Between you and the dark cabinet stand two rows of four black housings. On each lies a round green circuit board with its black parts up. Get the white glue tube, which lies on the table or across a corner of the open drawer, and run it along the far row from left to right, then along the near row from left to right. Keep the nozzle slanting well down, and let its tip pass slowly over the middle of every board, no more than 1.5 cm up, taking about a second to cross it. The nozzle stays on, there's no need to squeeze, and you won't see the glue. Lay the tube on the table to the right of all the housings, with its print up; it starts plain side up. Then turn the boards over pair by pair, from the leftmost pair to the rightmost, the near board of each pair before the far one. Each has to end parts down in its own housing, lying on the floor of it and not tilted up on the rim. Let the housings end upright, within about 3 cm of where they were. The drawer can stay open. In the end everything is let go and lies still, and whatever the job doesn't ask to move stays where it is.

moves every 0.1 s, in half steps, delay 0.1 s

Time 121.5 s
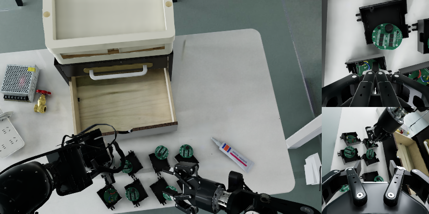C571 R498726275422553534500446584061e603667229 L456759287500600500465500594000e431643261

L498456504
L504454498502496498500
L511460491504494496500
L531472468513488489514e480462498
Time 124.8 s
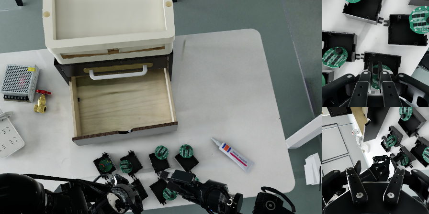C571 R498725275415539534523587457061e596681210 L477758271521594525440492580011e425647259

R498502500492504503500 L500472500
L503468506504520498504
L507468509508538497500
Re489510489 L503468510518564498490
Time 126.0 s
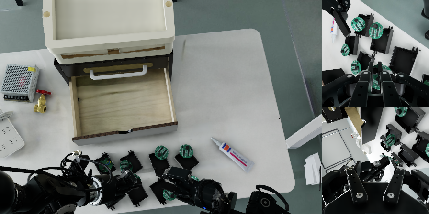C571 R493729277415540534521586453061e590686210 L481739274566573516562434544011e420633259

R452520518e449534510 L509472513561566485490e459524491
R461514513 L505478514545542488504
R473510508 L503484510531528491500
R488506505 L504492504514514495490e478512494
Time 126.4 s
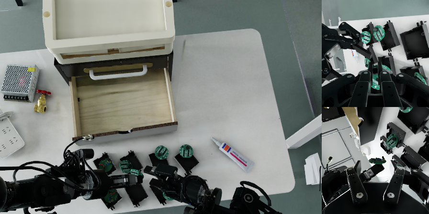C571 R486733279415540534521586453061e583691212 L482734276577563513563423495011e416635258

R496500504 L502498502e480508494
L504494504502498496504
L504496502
L504496502500500498490
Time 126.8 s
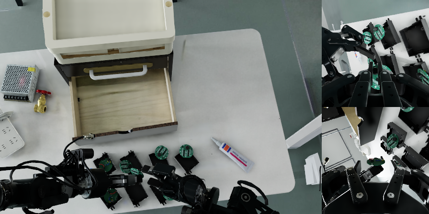C571 R485733280415539534521586453061e582691213 L482735276577562513563423493011e415636258

L504496502
L502496502502500498504
hold
L502500498500500500490
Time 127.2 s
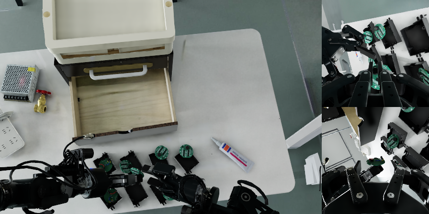C571 R485733280415539534521586453061e582692213 L482734276578562513563422493011e414636258

hold
L500500500500500500504
hold
R494504501 L500500500500500500490
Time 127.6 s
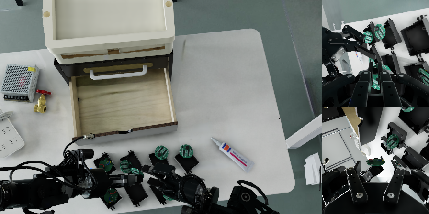C571 R485733280415539534521586453061e581692213 L483734276578562513563422493011e414636258

R486508505
R473512512 L500500500500500500504
R462514517500498502500 Le469512487
R469510513 L500500500500500500490e461514485
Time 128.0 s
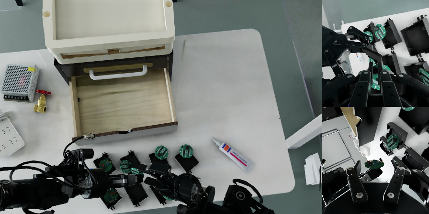C571 R481736281415540534521586453061e579693215 L483734276578562512563423492011e413637257

R481504508 L498498506
R492502503 L498502500500500500504
R496500502
R498500502500500500472 L500500502502500502490
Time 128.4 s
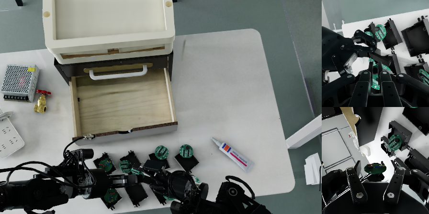C571 R478736282414539533521586453061e576694217 L483734276578561513562422493011e410638256

R500500502500500500472
R500500502500500500482 L500498500500500500504
R500500500500500500491
R500500500500500500491 L500500498500500500490
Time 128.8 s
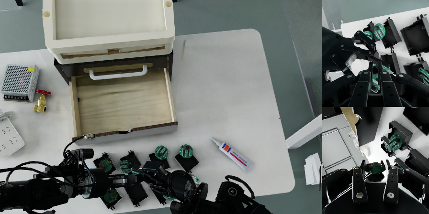C571 R478736282414539533521586453043e576694217 L482734276577562513563423493011e410638256

R500500500500500500491
L502500498500500500504
hold
L502500500500500500514
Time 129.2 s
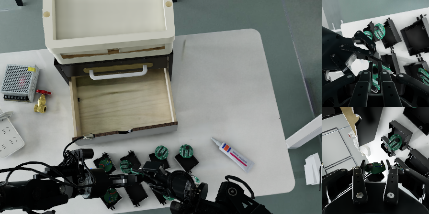C571 R478736282414539533521586453043e576694217 L482734276577562513563423493011e409638256

L500500500500500500507
hold
hold
hold
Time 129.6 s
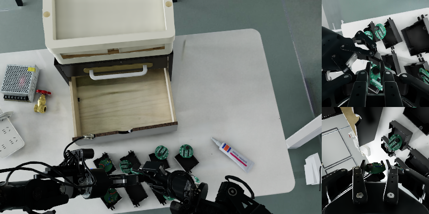C571 R478736282414539533521586453043e576694217 L483734276578562513563423493018e409638256

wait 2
L489492491
L477484484
L456466472e441474467
L443454461e422464453
